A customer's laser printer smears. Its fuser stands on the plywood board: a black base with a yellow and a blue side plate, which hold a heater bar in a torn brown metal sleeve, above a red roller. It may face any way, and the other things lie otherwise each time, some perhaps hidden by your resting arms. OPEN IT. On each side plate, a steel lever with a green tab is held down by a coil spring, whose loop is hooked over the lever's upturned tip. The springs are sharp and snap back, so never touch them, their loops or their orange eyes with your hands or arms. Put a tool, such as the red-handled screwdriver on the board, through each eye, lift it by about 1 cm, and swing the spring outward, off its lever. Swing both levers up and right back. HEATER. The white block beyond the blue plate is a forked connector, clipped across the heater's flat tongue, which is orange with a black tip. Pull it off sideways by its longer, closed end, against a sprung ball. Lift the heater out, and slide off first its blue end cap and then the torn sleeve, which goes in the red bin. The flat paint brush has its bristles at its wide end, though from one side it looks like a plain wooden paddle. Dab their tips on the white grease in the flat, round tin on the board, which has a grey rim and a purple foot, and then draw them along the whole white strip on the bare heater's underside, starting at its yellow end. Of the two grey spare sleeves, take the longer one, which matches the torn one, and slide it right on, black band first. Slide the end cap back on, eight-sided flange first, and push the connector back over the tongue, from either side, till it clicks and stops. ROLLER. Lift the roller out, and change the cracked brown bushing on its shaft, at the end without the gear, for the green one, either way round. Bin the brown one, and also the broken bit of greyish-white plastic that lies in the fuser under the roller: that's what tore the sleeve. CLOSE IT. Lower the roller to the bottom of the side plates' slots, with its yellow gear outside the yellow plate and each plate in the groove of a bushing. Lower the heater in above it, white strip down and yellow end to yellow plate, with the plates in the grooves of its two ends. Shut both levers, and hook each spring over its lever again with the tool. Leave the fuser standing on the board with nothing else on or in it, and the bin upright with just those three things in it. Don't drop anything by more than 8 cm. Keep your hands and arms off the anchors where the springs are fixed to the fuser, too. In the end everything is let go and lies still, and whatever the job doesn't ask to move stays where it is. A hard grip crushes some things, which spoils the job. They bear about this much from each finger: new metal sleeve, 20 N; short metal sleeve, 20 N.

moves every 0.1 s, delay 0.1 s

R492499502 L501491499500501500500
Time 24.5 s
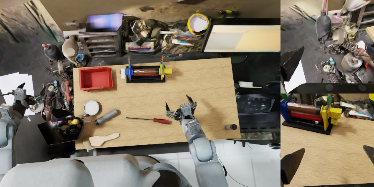C581 R538803296475559577594498533102e566715160 L371805313520558579598496479101e372744165

R484498504 L501482499500503500500
R465493507497503500484 L504460497501508500500
R453490509494506500484 L507444495501512501500
R439482512495506501471 L513439492501522502490
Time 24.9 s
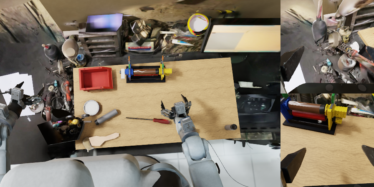C581 R527803298480564574596498528089e562720161 L374792311528558577595495468101e363738165

R437480512494506501479 L519442487501531501490
R435478512494506501471 L517460485501534502487e439456523
R435477513496507500480 L518476484501535502492e446461532
R440481512496506501474e500539551 L518487483500535501486
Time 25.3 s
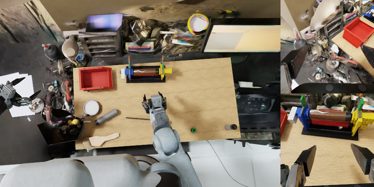C581 R504797301490572569599498517055e554736170 L384773305562557554567497426087e343724174

R445485511496505502483e531530578 L518488485500535501490
R453491513495505498481e518532586 L517489485500535501485
R449494514494505499488e486537578 L517488486501534501490
R459504521496504499493 L515490489501529501487
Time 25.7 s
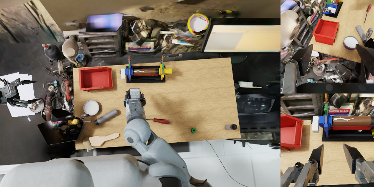C581 R484794306496577563600501506031e552750193 L393768297581557516520498402070e329714193

R469515524497504499500 L514490491500526500492e491493547
R485519518497503499500e485511532 L510493495500518500493e493491535
R495516513e505501529 L504496499501510501500
R502508508 L502498499500505500500
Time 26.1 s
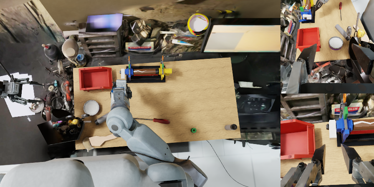C581 R476799313498579561600500502030e543757207 L397765294582557493493499400061e326711208

R500503502 Le499497504
Le498495501
hold
hold
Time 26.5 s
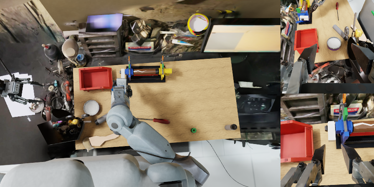C581 R476800314499579561600500502030e545757210 L398764293582557492491498400060e326711210

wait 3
R501505503501501499500
R500510506502501499500
R499517511503500500500e515494519
R500522515504500500500e517493524
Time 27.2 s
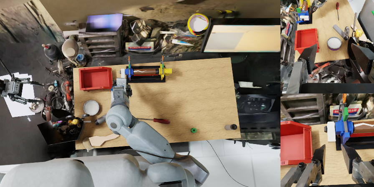C581 R475803316499578563600500501030e546757212 L398764294582557492491498400060e326711210

R502520516
R500518512
R501511510
R500507506e506496516
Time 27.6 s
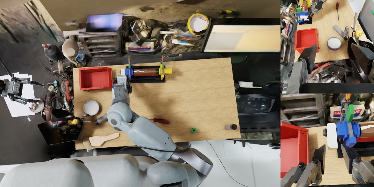C581 R476810322500576565600499501030e549755218 L398764294582557492491498400060e326711210

R499502503500500500471e507496514
R502500503501500499471
R500500500500500500483
R500500500500500500484
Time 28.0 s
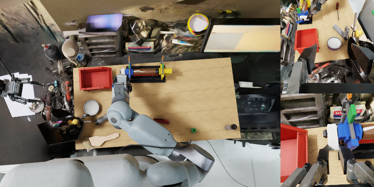C581 R476811323500576565600499501018e550755221 L398764294582557492491498400060e326711210

R500500500500500500484
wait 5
R500500492
R500501484
R500502475
R500501470
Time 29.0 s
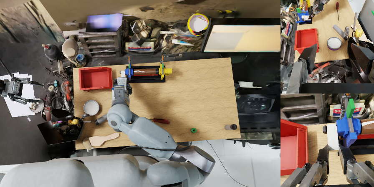C581 R476811317500576565600499501018e553753218 L398764294582557492491498400060e326711210

R508500464e519489482
R516499461e526484478
R539495468499499500490
R556492475498499501490
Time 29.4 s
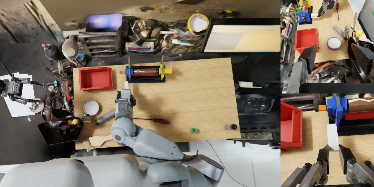C581 R484812302499577564600499502018e564745210 L398764294582557492491498400060e326711210

R570488488499500500490
R569488491e553436485
R571489496499500500490e547430491
R572493495
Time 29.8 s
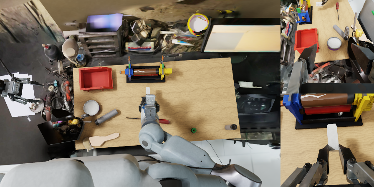C581 R510809298499578562600500502018e583724205 L398764294582557492491498400060e326711210

R566500499499500499490
R558511498
R539523499
R522531499
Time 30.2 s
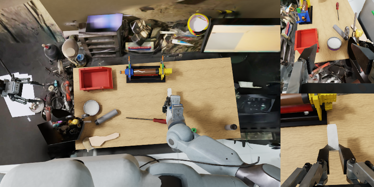C581 R534810298499579561600500502018e595700208 L398764294582557492491498400060e326711210

R508530498
R504526499
R501519500
R500513500e494514492
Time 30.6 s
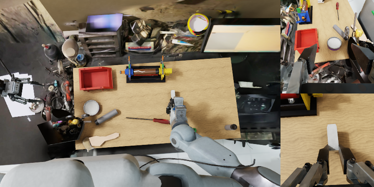C581 R538822297500579561600499501018e593706205 L398764294582557492491498400060e326711210

R500506501500500500516
R501502500500501500516
R501501500499500500513
hold
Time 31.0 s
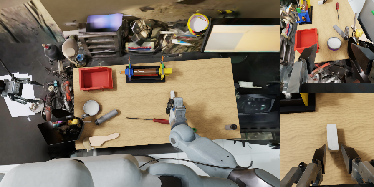C581 R538824297500580560600499501031e592708204 L398764294582557492491498400060e326711210

hold
R500498501
hold
hold
hold
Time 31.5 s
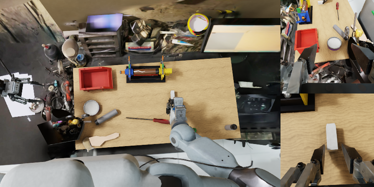C581 R538824297500580560600499501032e593706204 L398764294582557492491498400060e326711210

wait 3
R499493495
R499486489
R499476480
R498469474500498500500
R496472472498486501500
